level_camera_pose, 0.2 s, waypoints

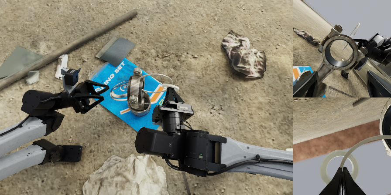R 66 424 155, 1 24 97, -96 -26 7, 3. L -156 459 162, 98 -13 15, 2 -65 -76, 72. Camera 717, -1 95 30, 100 2 0
R517606289501524597404474507003 L461615291598487515502435424072

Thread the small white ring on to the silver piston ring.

R517608289501524597403477507000 L461615291598487515502434425073
